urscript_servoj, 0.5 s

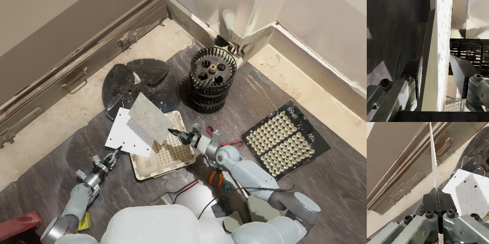R joints -44 47 -26 84 82 -3 -24, 496 -10 275, 52 83 -20, 52 -50 -70, 1. L joints 51 -61 9 -28 -103 26 55, 480 260 58, 79 -57 -23, 18 -13 97, 33. Camera 76 -48 1464, 36 -2 -93, -6 -100 0
servoj([-0.7602, 0.8289, -0.4526, 1.4718, 1.4249, -0.0486, -0.4275]) # right
rq_move(253) # right
servoj([0.8912, -1.0732, 0.1544, -0.4933, -1.7917, 0.4521, 0.9626]) # left
rq_move(172) # left

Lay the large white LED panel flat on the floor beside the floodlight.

rq_move(255) # right
servoj([0.8513, -1.1060, 0.1590, -0.4707, -1.7836, 0.4451, 0.9648]) # left
rq_move(223) # left
